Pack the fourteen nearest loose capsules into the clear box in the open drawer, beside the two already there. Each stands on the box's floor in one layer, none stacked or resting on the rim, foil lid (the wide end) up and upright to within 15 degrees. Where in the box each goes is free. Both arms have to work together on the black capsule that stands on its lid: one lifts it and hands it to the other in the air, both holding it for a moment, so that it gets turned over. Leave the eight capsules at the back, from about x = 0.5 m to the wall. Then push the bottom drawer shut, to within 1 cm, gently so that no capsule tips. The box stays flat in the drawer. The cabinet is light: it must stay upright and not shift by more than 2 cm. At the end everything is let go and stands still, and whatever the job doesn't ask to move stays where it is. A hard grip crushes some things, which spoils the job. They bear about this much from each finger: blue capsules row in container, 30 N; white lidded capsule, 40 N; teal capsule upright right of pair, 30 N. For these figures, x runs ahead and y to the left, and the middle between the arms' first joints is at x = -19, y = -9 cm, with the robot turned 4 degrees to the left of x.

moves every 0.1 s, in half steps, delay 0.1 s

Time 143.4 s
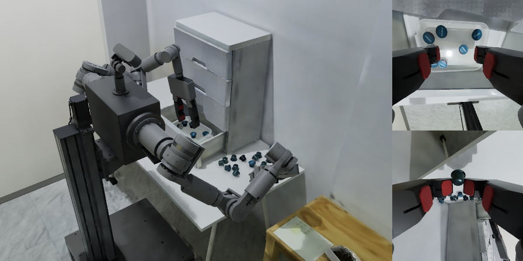C534 R585808604495575566400499493003e538757502 L492797714516599495562486423106e419725730

L503546502
L502542501
L500532503
L498522503
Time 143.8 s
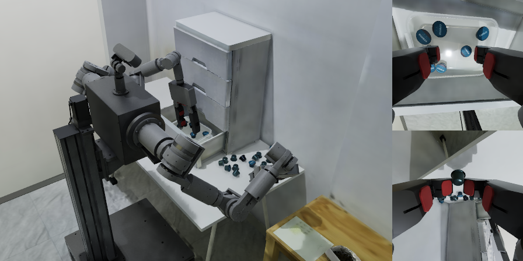C534 R585808604495575566400499493003e538757502 L492806714515599495562487422106e417730730

L497508505
L495498507
L494494508
L493494507
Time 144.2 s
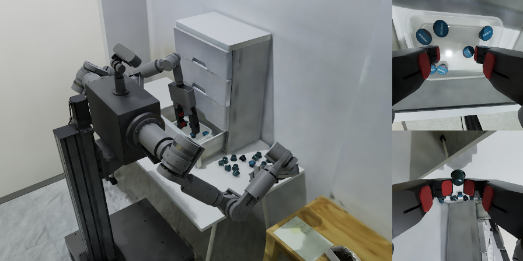C534 R585808604495575566400499493003e538757502 L491807715516599495562487422106e416731731

L491494509
L493492507
L491492509
L491492509
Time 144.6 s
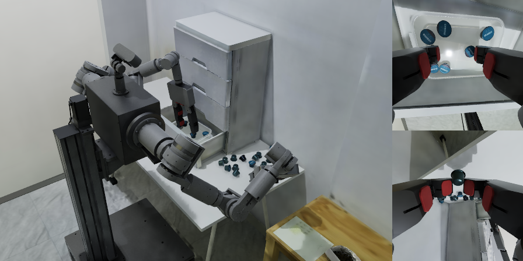C534 R585808604495575566400499493003e538757502 L489805717516599495562487422106e415731732

L493494510
L493494510
L491498509
L493500507
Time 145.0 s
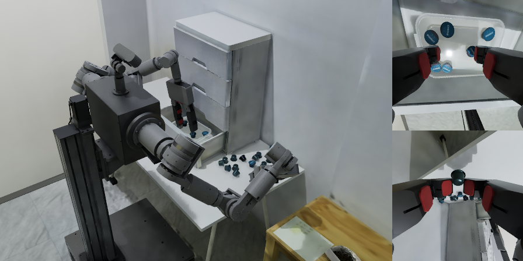C534 R585808604495575566400499493003e538757502 L488804719516599496562487422106e414730733

L495502507
L497504505
L499496502
L500488500
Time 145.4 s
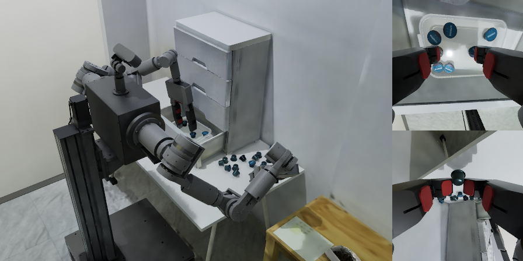C534 R585808604495575566400499493003e538757502 L487804720516599496562487422106e413730733

L498468499
L500448500
L500426493503502500500
L497414483508504499500
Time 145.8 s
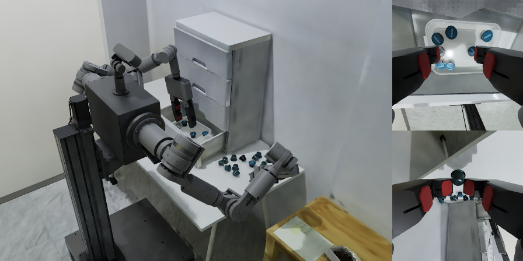C534 R585808604495575566400499493003e538757502 L486794720515599497562488422106e416724733

L495408472514506498500e545456475
L494408464518508498500e550452467
L497414463520510497500
L495420465518510498500
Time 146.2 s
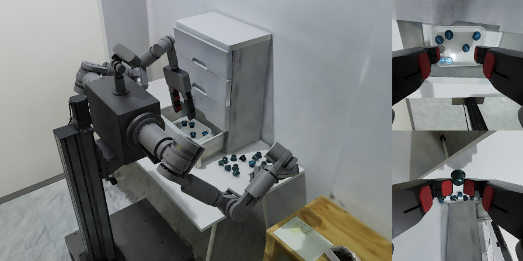C534 R585808604495575566400499493003e538757502 L486775714517598507558496418106e424715729

L496444475513506499500
L499466484508504499500
L500486493e503480500
L500496497e497486505
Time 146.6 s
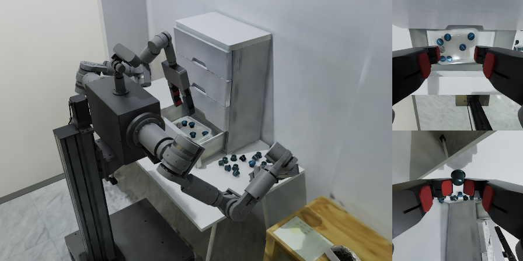C534 R585808604495575566400499493003e538757502 L485767709518597513554501416106e429708725

L498500499
hold
hold
hold
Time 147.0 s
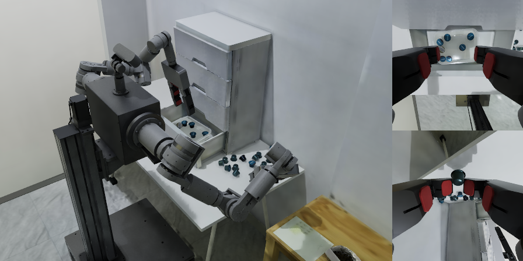C534 R585808604495575566400499493003e538757502 L486767709519597513554501416106e428708725

hold
L500510503499500502500
L501520508498498503500
L501548520494496505500
L500570527491494506500
L498586533487494508500
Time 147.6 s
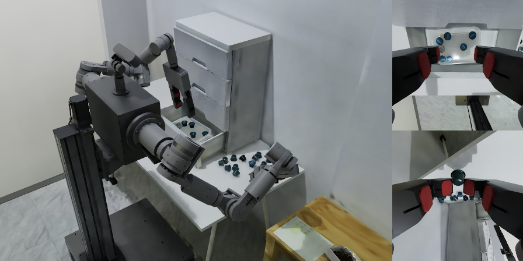C534 R585808604495575566400499493003e538757502 L485776713515598510556500417106e426712727

L501592537487494508500
L500586532490494507500
L500578524491494506500
L502564514495496504500
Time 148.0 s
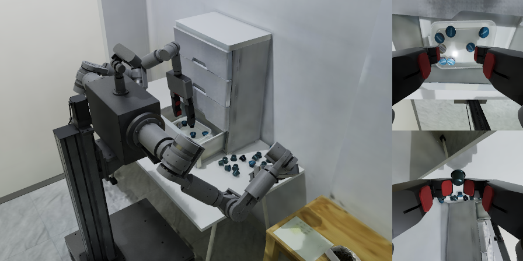C534 R585808604495575566400499493003e538757502 L486793719510600502559496420106e421720731

L503554507
L503542502
L502534501e493530493
L499522502e495524494
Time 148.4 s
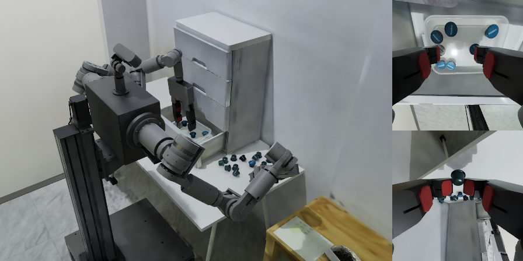C534 R585808604495575566400499493003e538757502 L486803720509600501560496420106e419725731

L499514502
L500512503
L502510501
L501508498
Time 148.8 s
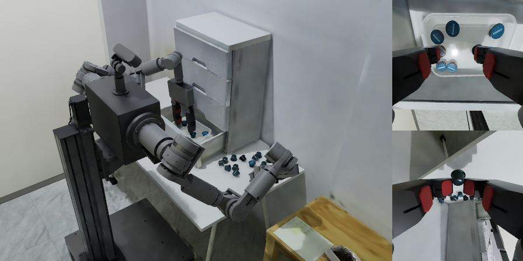C534 R585808604495575566400499493003e538757502 L486805721509600501561496421106e418728730

L501508498
L503506500
L502504497
L502498497
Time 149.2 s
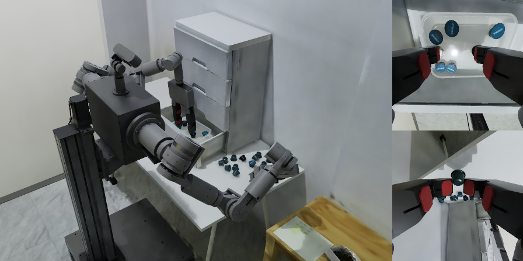C534 R585808604495575566400499493003e538757502 L486806720509600502561496420106e418728730

L501492498
L505486496
L507482493502500501500
L516486477507500505500
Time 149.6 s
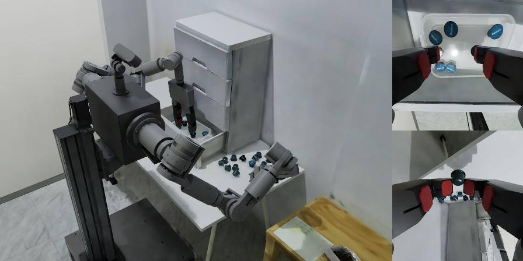C534 R585808604495575566400499493003e538757502 L487804720509600502560496420106e421727728

L524490466510500507500
L529500459510500507500
L531508460510498507500e552488437
L526512470507500505500e539496445
